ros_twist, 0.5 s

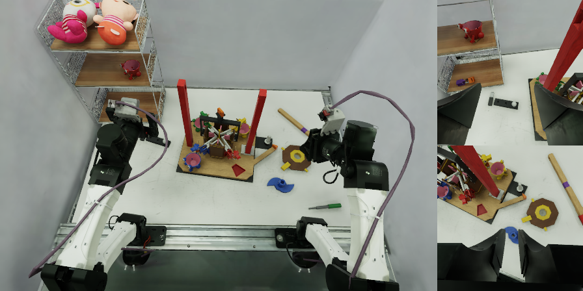R 232 -267 295, 77 30 -56, 31 -95 -8, 20. L 325 269 324, 99 -12 -4, -13 -99 -4, 86. Camera -160 31 953, 51 -2 -86, 1 -100 3

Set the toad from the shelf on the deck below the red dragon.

right_twist: {linear: {x: 0.000, y: 0.000, z: 0.000}, angular: {x: 0.00, y: 0.00, z: 0.00}}
right_gripper: {position: 0.020}
left_twist: {linear: {x: 0.166, y: 0.192, z: -0.043}, angular: {x: 0.00, y: -0.25, z: 0.07}}
left_gripper: {position: 0.086}
